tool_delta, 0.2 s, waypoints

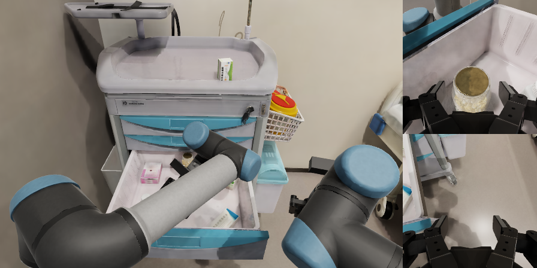R 266 499 379, 12 91 41, 96 0 -29, 60. L -114 649 508, -63 60 -49, -61 0 79, 70. Camera 1270, 0 56 83, 100 0 0

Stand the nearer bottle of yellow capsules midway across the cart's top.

R500500500500500500499 L499499501500500500500
